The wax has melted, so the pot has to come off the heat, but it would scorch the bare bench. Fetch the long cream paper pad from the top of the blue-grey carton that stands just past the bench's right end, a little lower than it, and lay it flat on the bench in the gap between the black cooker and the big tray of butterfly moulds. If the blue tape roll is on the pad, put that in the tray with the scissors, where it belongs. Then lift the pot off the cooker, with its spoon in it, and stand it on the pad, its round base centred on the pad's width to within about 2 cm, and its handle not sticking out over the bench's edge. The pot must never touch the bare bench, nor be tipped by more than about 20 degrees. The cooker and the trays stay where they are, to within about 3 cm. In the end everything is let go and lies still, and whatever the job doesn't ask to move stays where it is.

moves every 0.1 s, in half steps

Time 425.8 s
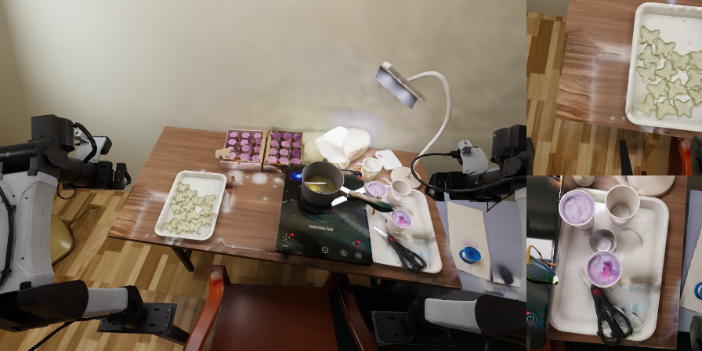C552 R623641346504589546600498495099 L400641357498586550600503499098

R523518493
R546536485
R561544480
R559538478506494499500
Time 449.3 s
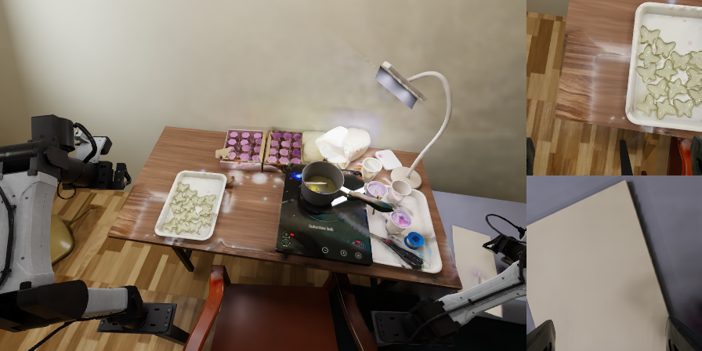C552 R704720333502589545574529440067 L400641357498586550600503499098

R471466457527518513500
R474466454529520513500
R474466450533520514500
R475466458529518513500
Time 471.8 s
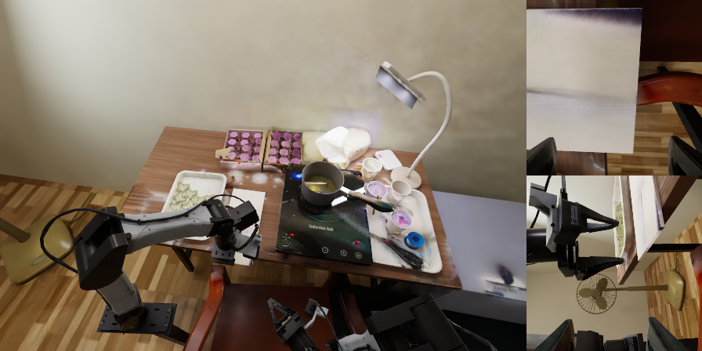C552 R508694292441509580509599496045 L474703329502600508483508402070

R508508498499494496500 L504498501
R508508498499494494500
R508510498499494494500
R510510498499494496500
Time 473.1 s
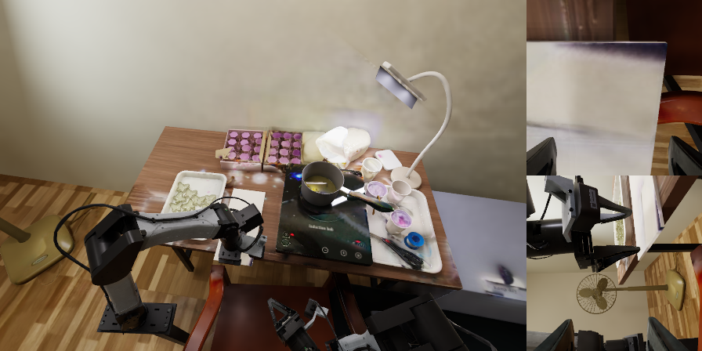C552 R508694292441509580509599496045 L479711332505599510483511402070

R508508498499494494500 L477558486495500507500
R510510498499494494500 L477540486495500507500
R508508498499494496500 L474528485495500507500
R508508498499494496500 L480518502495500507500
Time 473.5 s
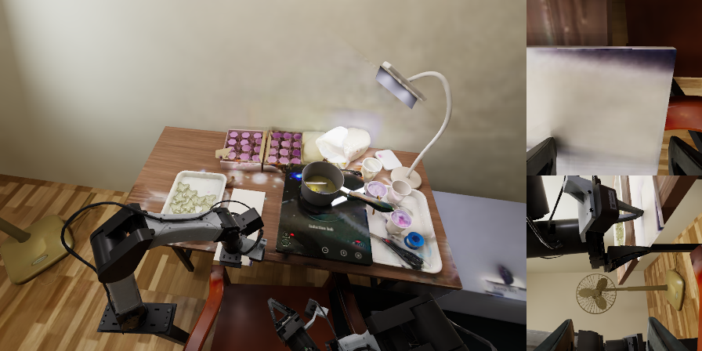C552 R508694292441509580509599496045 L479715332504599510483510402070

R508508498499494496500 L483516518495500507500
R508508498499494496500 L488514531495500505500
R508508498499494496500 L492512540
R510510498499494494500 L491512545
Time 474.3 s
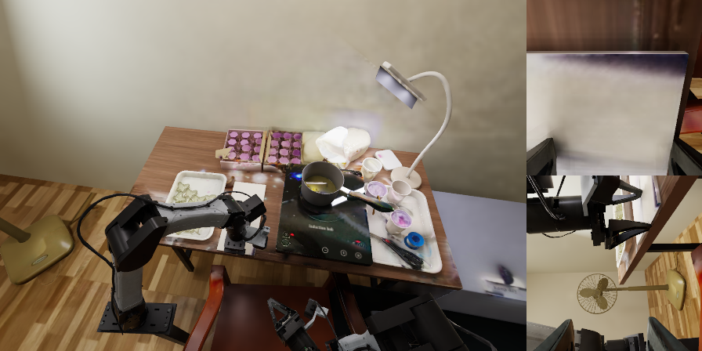C552 R508694292441509580509600495045 L481715343504599509484510402070

R510510498499494494500 L489512549
R510510498499494494500 L487512535
R508510498499494494500 L484512520
R508510498499494494500 L481466506497502505500
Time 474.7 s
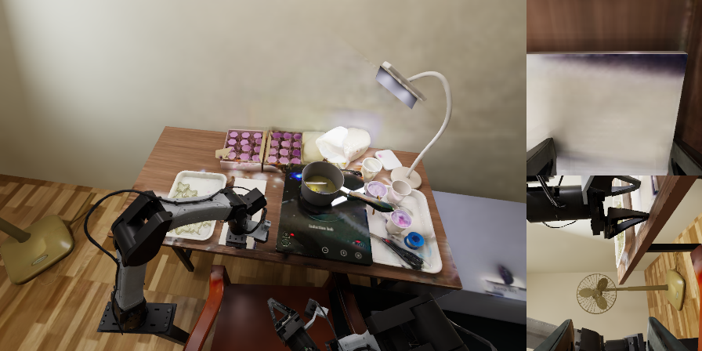C552 R508694292441509580509599496045 L482715347503600509483509402070

R508508498499494496500 L480420502
R508508498499494496500 L518406511510508490500
R508508498499494496500 L559404521525514473500
R508508498499494496500 L575410516532520467500
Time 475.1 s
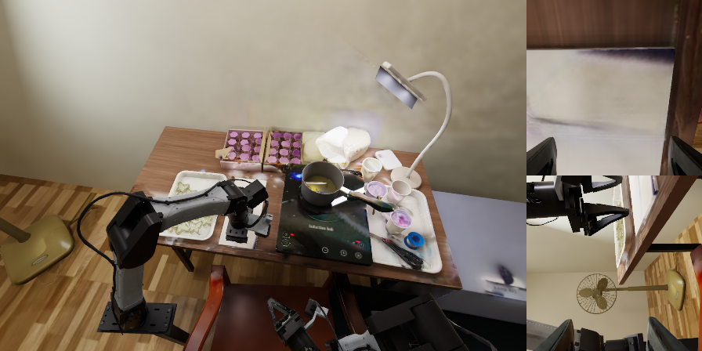C552 R508694292441509580509600496045 L486705348507599513482514403070

R508510498499494494500 L583414508534524467500
R508510498499494494500 L582416504534526469506
R508510498499494494500 L581414506534524469506
R508508498499494496500 L583414506534524469505
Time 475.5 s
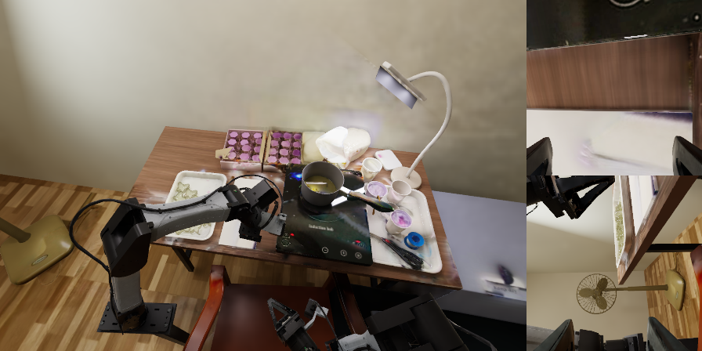C552 R508694292441509580509599496045 L501696350527592528475535410076

R508508498499494496500 L583414506534524469500
R508508498499494496500 L578422505535524471500
R508508498499494494500 L574430503535522473500
R508510498499494494500 L551442502527516480500
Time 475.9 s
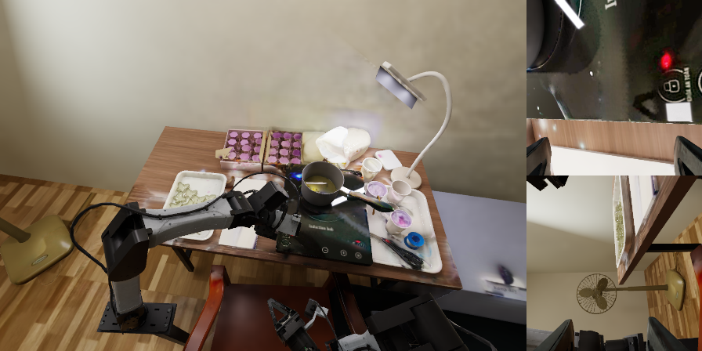C552 R508694292441509580509599496045 L517687351546580539473554420077

R508508498499494496500 L551454500527516482500
R508508498499494496500 L560458502529516480500
R508508498499494496500 L549470500524514485500
R508508498499494496500 L548492496524516489506
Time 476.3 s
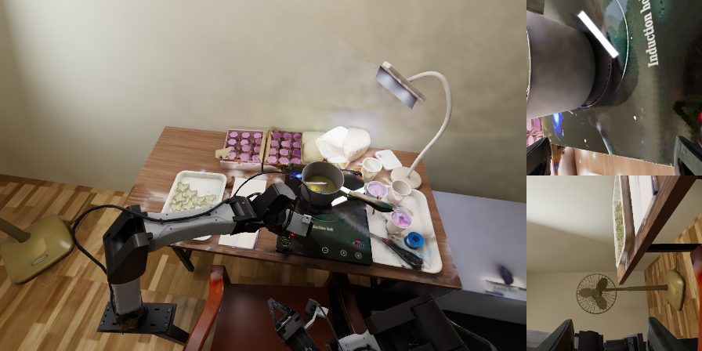C552 R508694292441509580509599496045 L528679351561565546477569431079

R508508498499494496500 L560500502526516489506
R508510498499494494500 L545514499522514496500
R508510498499494494500 L546524497522514496500
R508508498499494496500 L559512500528516488500
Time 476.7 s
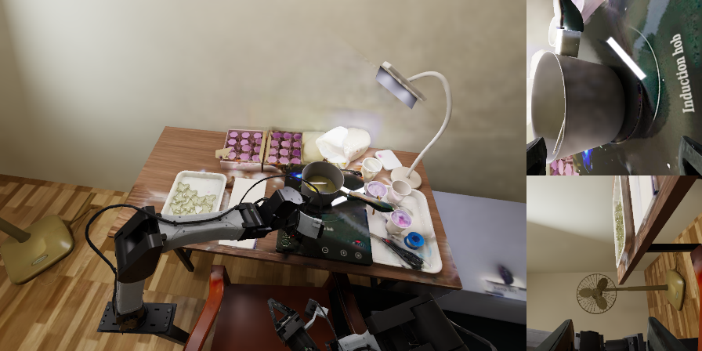C552 R508694292441509580509599496045 L540676352571550549483580443083

R508508498499494496500 L545514499523512493500
R508510498499494494500 L546528497524514497505
R508510498499494494500 L560518502529514490505
R508508498499494496500 L545514501523512493500
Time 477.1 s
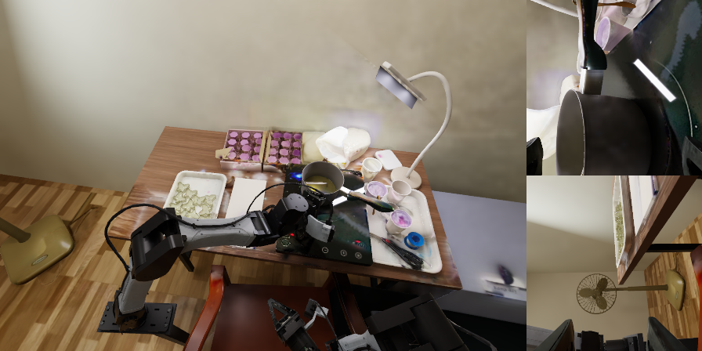C552 R508694292441509580509599496045 L550678353579537550487588455087

R508508498499494496500 L551514502525512493500
R508508498499494496500 L560498506529514484500
R508510498499494494500 L550498504524512487500
R508510498499494494500 L543514502523512493500
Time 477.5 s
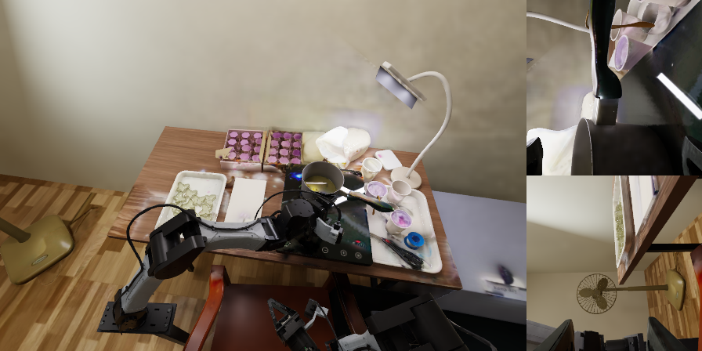C552 R508694292441509580509599496045 L559678354583522551495594467087

R508508498499494496500 L544508503523514491500
R508508498499494496500 L546502503524514489500
R508508498499494496500 L535508499517514494500
R508510498499494494500 L528508498516512497500
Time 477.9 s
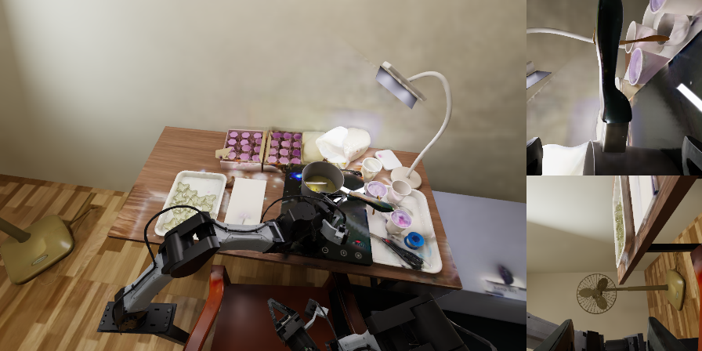C552 R508694292441509580509599496045 L565678356586512549500597476087

R508510498499494494500 L527504501515512495500
R508510498499494496500 L525502501515510493500
R508508498499494496500 L521506502513510495500
R508510498499494494500 L519508504514508497500
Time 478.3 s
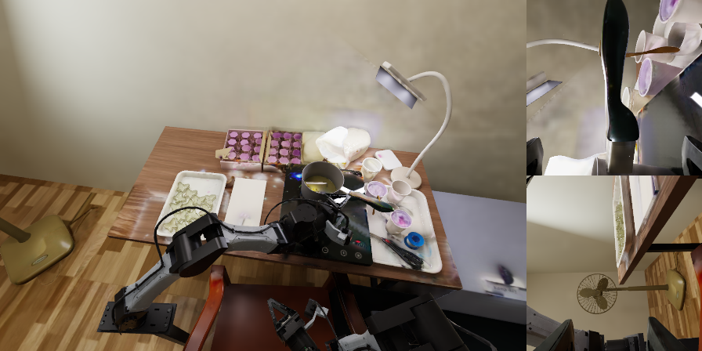C552 R508694292441509580509600495045 L569678356588504547505598483087

R510510498499494494500 L517506505514508497500
R508510498499494494500 L518504507513508495500
R508508498499494496500 L511506506510508498500
R508508498499494496500 L505508503506506501500
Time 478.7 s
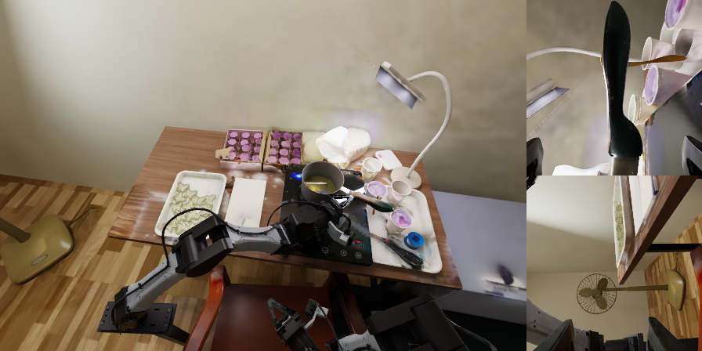C552 R508694292441509580509599496045 L572679356589499545507599487087

R508510498499494494500 L502506502505506503500
R508510498499494494500 L501502504504504501500
R508508498499494496500 L501502504504504501500
R508508498499494496500 L501502504
R508510498499494494500 L499504504
R508510498499494494500 L499504504
R508508498499494496500 L499504504
R508508498499494496500 L499504504
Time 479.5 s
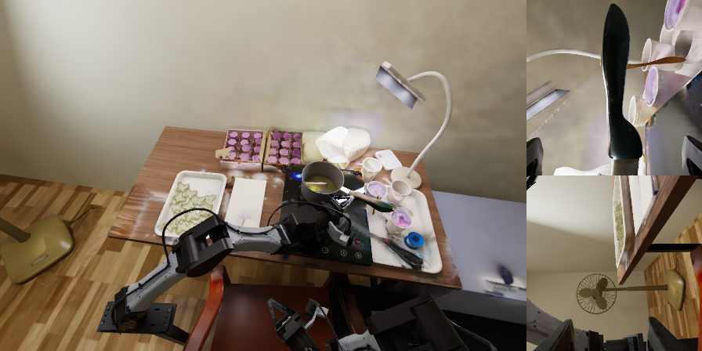C552 R508694292441509580509599496046 L572679356590499544507599488087

R508508498499494496500 L500504502
R508510498499494496500 L500504502
R508510498499494494500 L499504504
R510510498499494494500 L499506504
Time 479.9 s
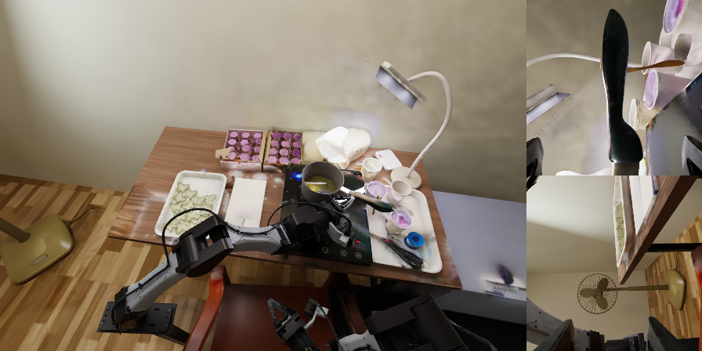C552 R508694292441509580509600495046 L572678355590499543507599488087

R510510498499494494500 L499506506
R508510498499494494500 L499506506
R508508498499494496500 L499504506
R508508498499494496500 L497502507
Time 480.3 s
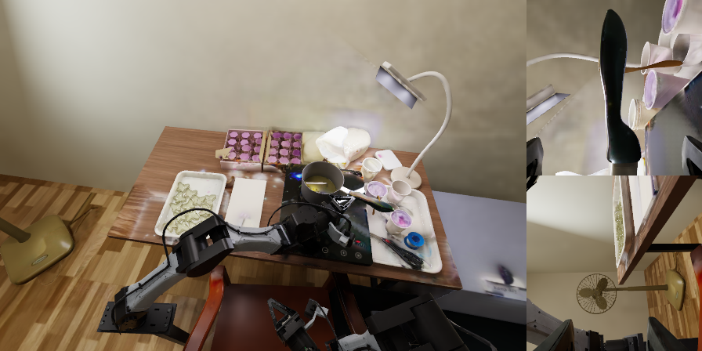C552 R508694292441509580509599496046 L572679355590499543507599488087

R508508498499494496500 L497502507
R508510498499494494500 L497502507
R510510498499494494500 L520498516
R508508498499494496500 L540496527
R508508498499494496500 L551496533
R508510498499494494500 L549498533
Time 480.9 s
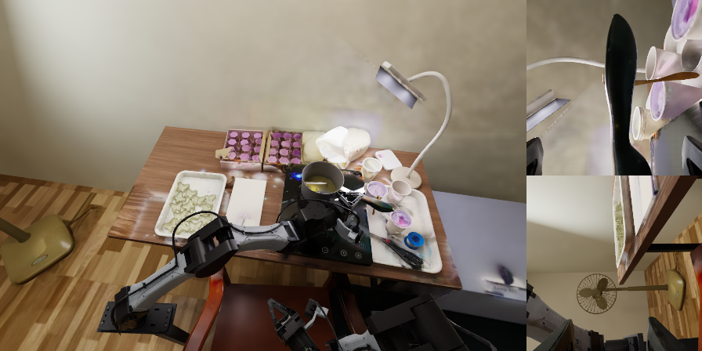C552 R508694292441509580509599495046 L580677358591498542507599489087

R510510498499494494500 L541498533500500502495
R508508498499494496500 L537496531500498500495
R508508498499494496500 L530496529500498500492
R508508498499494494500 L526500525500498500495
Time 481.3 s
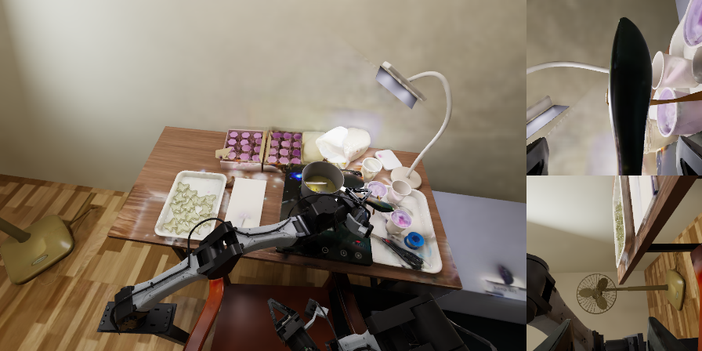C552 R508694292441509580509599496046 L587676361591498542507599489079

R508510498499494494500 L510478520502498498478
R508508498499494496500 L497454515503498493480
R508508498499494496500 L492456512503498495460
R508508498499494496500 L492466512502498498460
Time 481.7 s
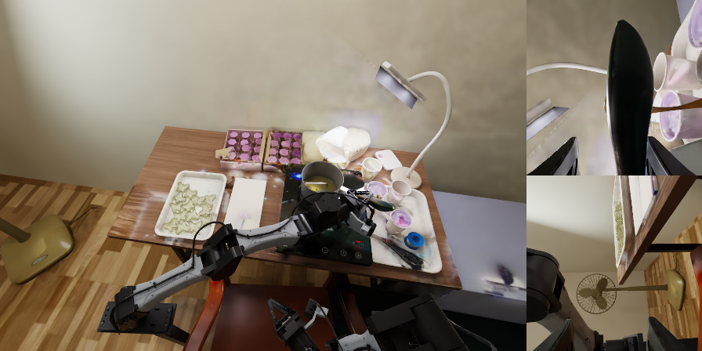C552 R508694292441509580509599496046 L589676362591500542506599489033

R508508498499494496500 L492462512503498493460
R508508498499494496500 L492450512504498491476
R508510498499494494500 L492448510504498489479
R508510498499494494500 L492448510504498489479
R508508498499494496500 L492448512504498489479
R508508498499494496500 L490440510511498492490
R508510498499494494500 L490432510515498493490
R508510498499494494500 L490434510515498493490
R508508498499494496500 L490432510515498493490
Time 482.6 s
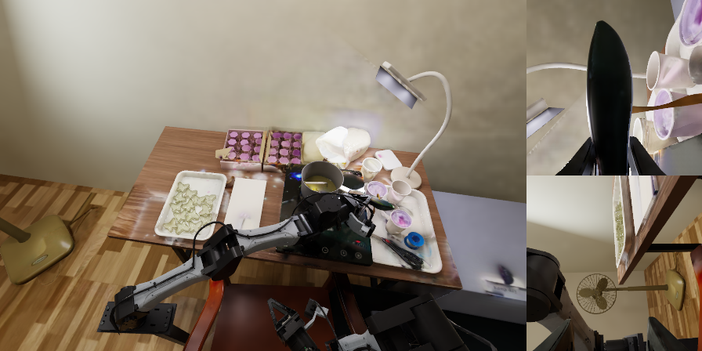C552 R508694292441509580509599496046 L589678362591501542504599489021

R508508498499494496500 L490434510515498493490
R508510498499494494500 L490432510515498491490
R508508498499494494500 L490430510515498491490
R508508498499494496500 L490430510513498491490
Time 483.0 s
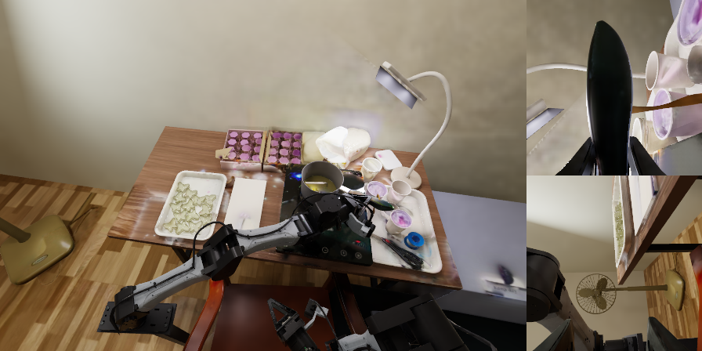C552 R508694292441509580509599496046 L589678362591501542504599489021

R508508498499494496500 L490430510513498491490
R508508498499494496500 L490430510513498491490
R508508498499494496500 L490428510515498491490
R508508498499494496500 L490428510515498491490
R508510498499494494500 L490430510513498491490
R508510498499494494500 L491430508513498491490
R508508498499494496500 L473418499513498491490
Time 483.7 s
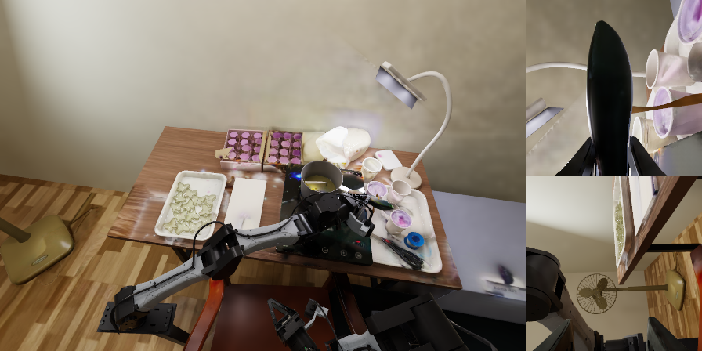C552 R508694292441509580509599496046 L588678362591501542504599490021

R508508498499494496500 L458406492513498491490
R508510498499494494500 L440390486509498492490
R508510498499494494500 L431372483506496491490
R508508498499494496500 L427358482508498488490
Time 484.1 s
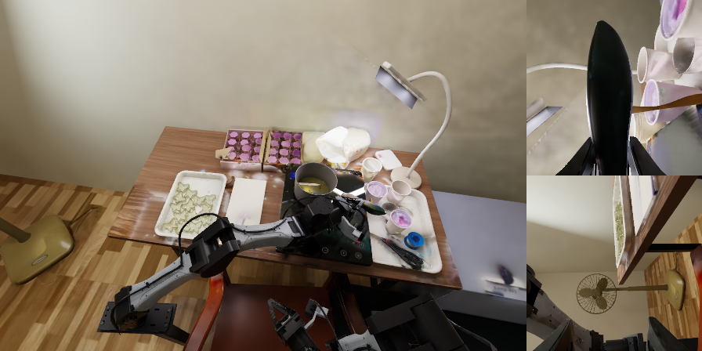C552 R508694292441509580509599496046 L581679359591505541499599490021

R508508498499494496500 L445358491511496484490
R508510498499494496500 L465358497513496481490
R508510498499494494500 L476358503514496479490
R508510498499494494500 L478358502514496479490
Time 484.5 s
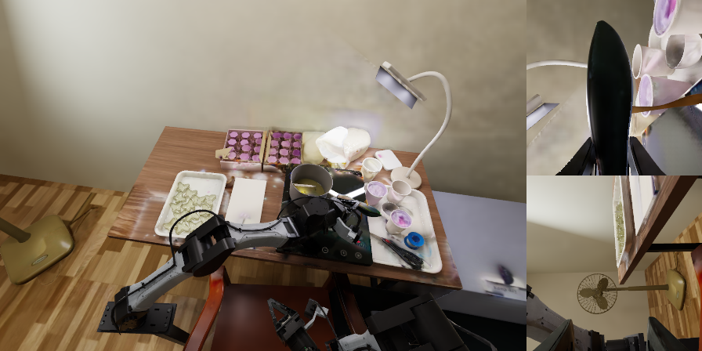C552 R508694292441509580509600495046 L578679358591507541498599488021

R510510498499494494500 L478358502514498479490
R508508498499494496500 L478358502514496479490
R508508498499494496500 L478358502514496479490
R508510498499494494500 L478358504514496479490
R508510498499494494500 L480358504516496478490
R508508498499494496500 L480358502514498479490
R508508498499494496500 L480358502514498479490
R508510498499494496500 L478358504516496478490
R508510498499494494500 L478358504516496478490
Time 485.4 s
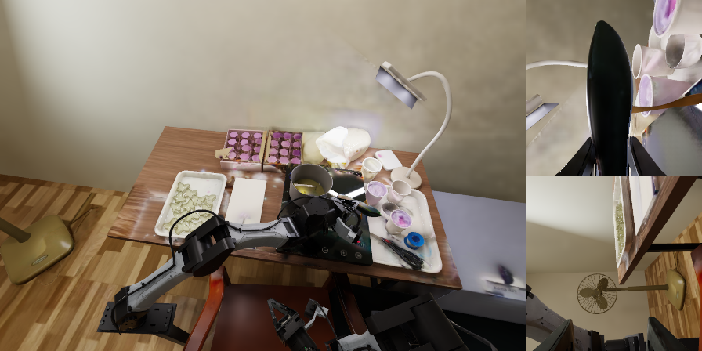C552 R508694292441509580509600495046 L578679358591507541497599488021

R510510498499494494500 L500500500500500500490
R508510498499494494500
R508510498499494494500 L500492500
R508510498499494496500 L498492502
R508508498499494496500 L496456501505500493490
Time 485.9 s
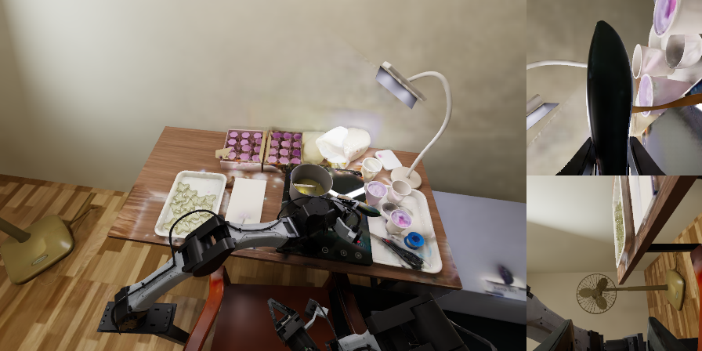C552 R508694292441509580509600495046 L578679358591507541498599488021

R508508498499494496500 L494420499507500486490
R510510498499494494500 L494420499507500486490
R508510498499494494500 L494420499507500486490
R508510498499494494500 L494418499509500486490
R508510498499494494500 L494416499509500486490
R508508498499494496500 L494416499511500485490
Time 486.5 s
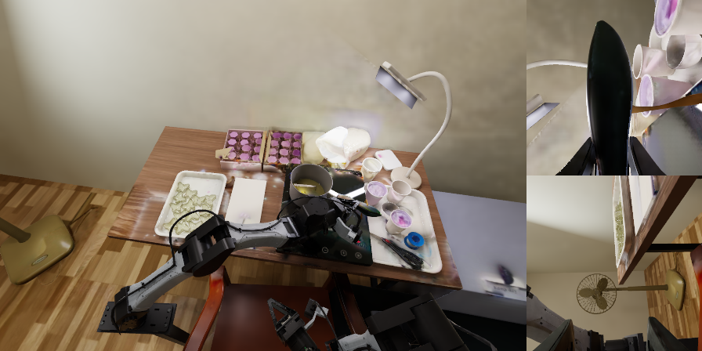C552 R508694292441509580509599495046 L578679358591507541498599488021

R508508498499494496500 L494414499511500485490
R508510498499494494500 L494412499513500485490
R508510498499494494500 L494412499513500485490
R508508498499494496500 L494412499514500487490
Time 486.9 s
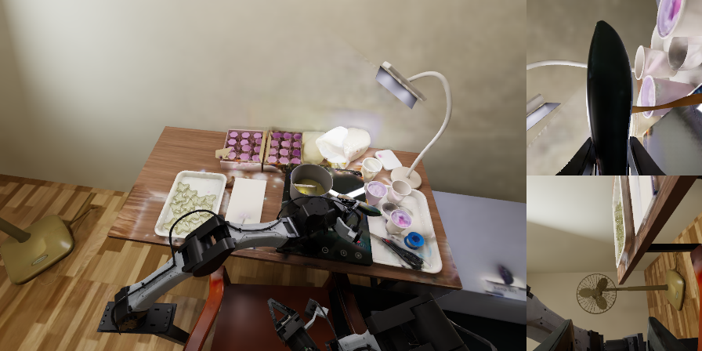C552 R508694292441509580509599496046 L578678358591506540499599487021

R508508498499494496500 L494414499514498487490
R508508498499494496500 L492414500514498487490
R508510498499494494500 L492414500514498487490
R508510498499494494500 L492414500514498487490
R508508498499494496500 L492414502516498487490
R508508498499494496500 L492414500516498487490
R508510498499494494500 L492422500515498491490
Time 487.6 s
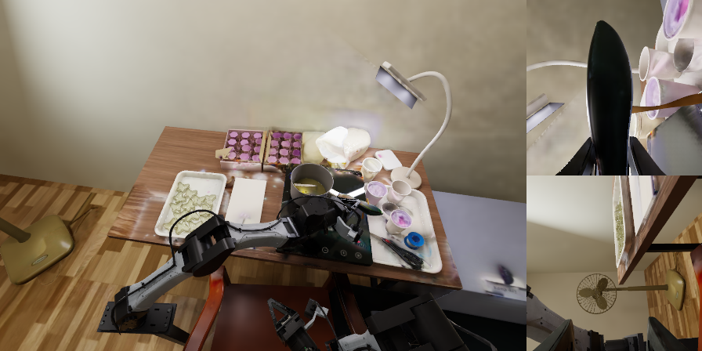C552 R508694292441509580509599495046 L578677358591504540501599488021

R508510498499494494500 L469414490514498489490
R508508498499494496500 L447404482516496487490
R508508498499494496500 L430392475516496487490
R508510498499494496500 L423376475515496485490
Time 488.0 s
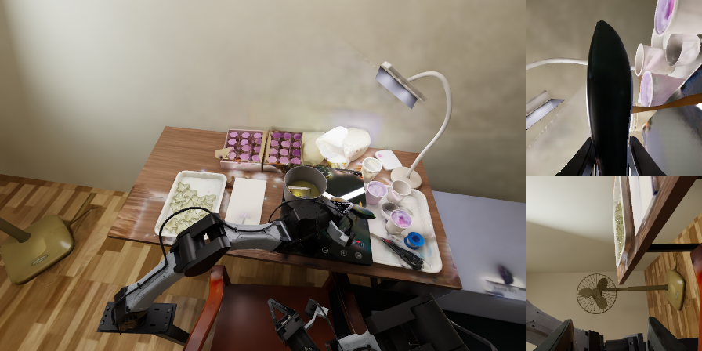C552 R508694292441509580509600495046 L571678355591504540501599489021

R508510498499494494500 L416368480517494482490
R508510498499494494500 L411366483517494482490
R508510498499494494500 L433384493515494485490
R508508498499494496500 L429396500514496487490
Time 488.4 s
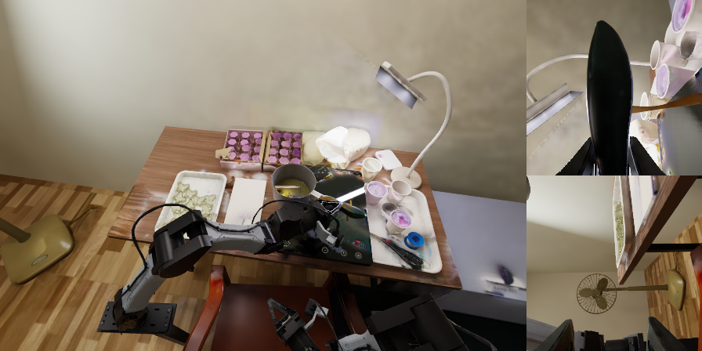C552 R508694292441509580509599495046 L561668351591499541505599490021

R508508498499494496500 L419408502512496489490
R508510498499494494500 L431422502511496494490
R508510498499494494500 L427418502513502491490
R508508498499494496500 L422416497514508489490
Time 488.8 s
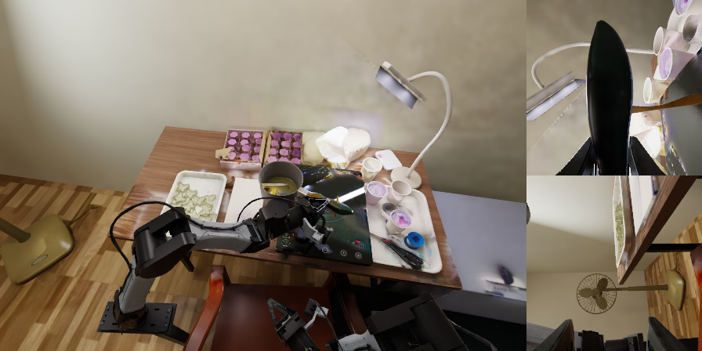C552 R508694292441509580509599495046 L550666352591500542504599490021

R508508498499494496500 L433422493512510489490
R508508498499494496500 L430426498512514489490
R508510498499494494500 L424434495512522489490
R510510498499494494500 L435442491513522491490
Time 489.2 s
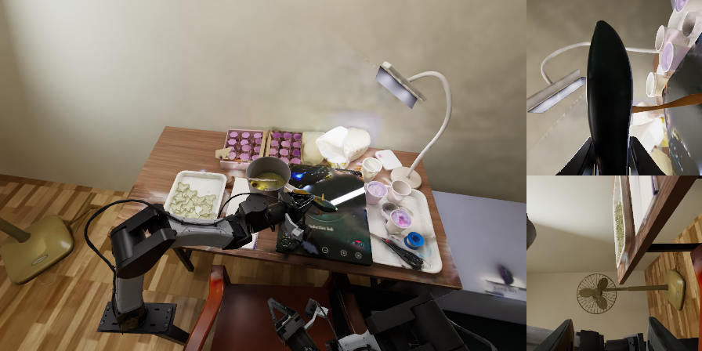C552 R508694292441509580509599495046 L538663354593500537505599490021

R508508498499494496500 L430446496511528492490
R508508498499494496500 L425448491513534491490
R508510498499494494500 L436450484513532491490
R508510498499494494500 L434444485512534489490
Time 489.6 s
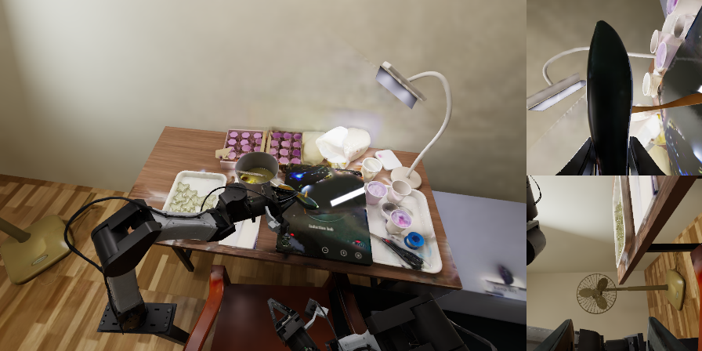C552 R508694292441509580509599495046 L527663357596500527504599488021

R508508498499494496500 L429440480514538489490
R508508498499494496500 L436440474514534489490
R508510498499494494500 L439466482511532492490
R508510498499494494500 L444492485507534496490
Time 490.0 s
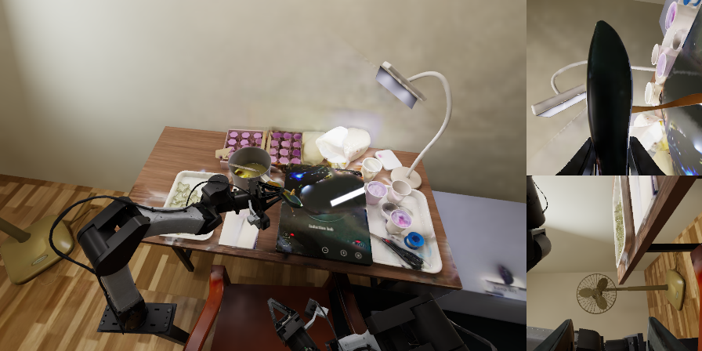C552 R508694292441509580509599496046 L517661358599497513504599487021

R508508498499494496500 L444516487502536502490
R508508498499494496500 L436510486508534498490
R508508498499494496500 L431502481513536493490
R508510498499494494500 L447522478513530495490
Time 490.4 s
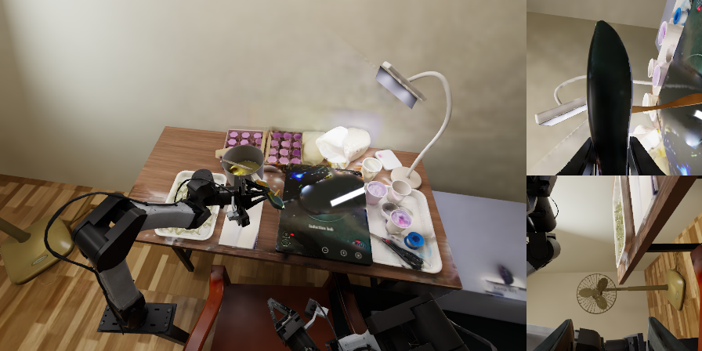C552 R508694292441509580509599495046 L506662359600495500505599488021

R508510498499494494500 L465550478508526500490
R508508498499494496500 L486576480503518505490
R508508498499494496500 L495582485499512506490
R508510498499494494500 L496568491503506505490
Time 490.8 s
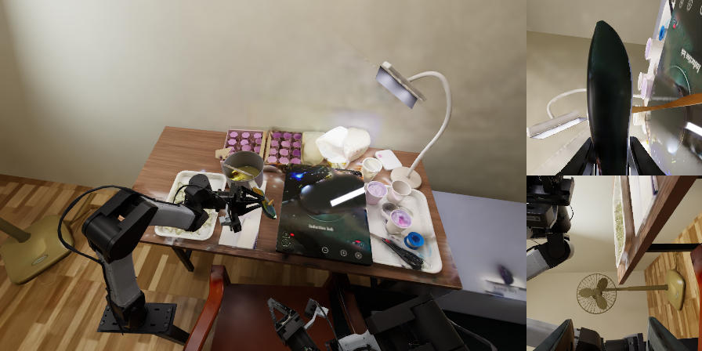C552 R508694292441509580509599495046 L503671356600496491503599487021

R508510498499494494500 L497540496507502503490
R508508498499494496500 L498528500510500500490
R508508498499494496500 L498524500512500498490
R508508498499494496500 L498530500510500500490
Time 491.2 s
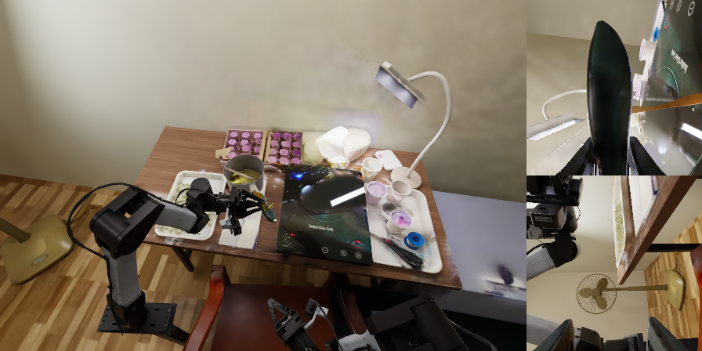C552 R508694292441509580509599495046 L503675356599496491503599487021

R508510498499494494500 L496534501507500503490
R508510498499494494500 L496534499507500503490
R508508498499494496500 L496530499508500500490
R508508498499494496500 L496528501510500500490
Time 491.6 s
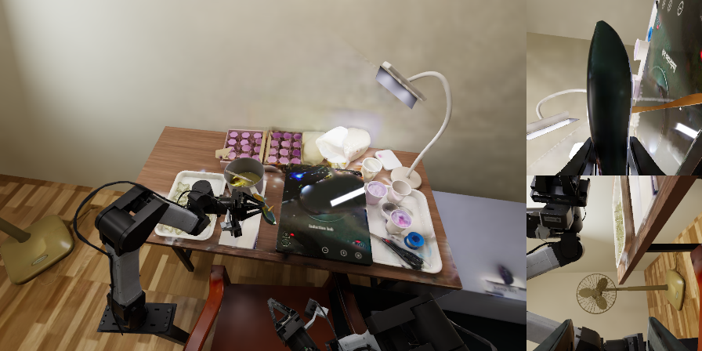C552 R508694292441509580509599496046 L503678356600497491502599486021

R508508498499494496500 L496526501508500500490
R508510498499494494500 L496520501508500500490
R508510498499494494500 L496514499508500500490
R508510498499494496500 L496510499510500500490
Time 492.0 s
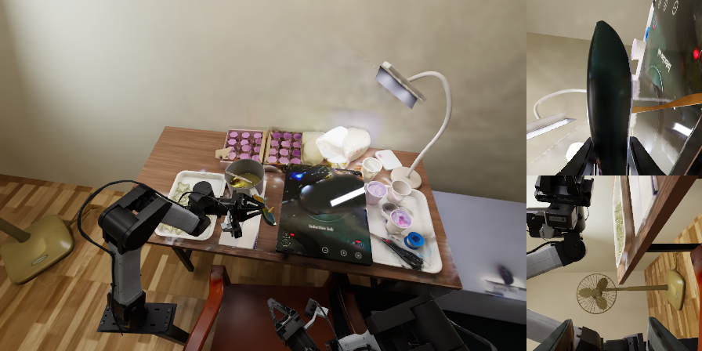C552 R508694292441509580509599495046 L503680356599497490502599486021

R508508498499494496500 L496510499510500500490
R508508498499494494500 L496510499510500500490
R510510498499494494500 L496510499508500500490
R508510498499494494500 L496510499508500500490
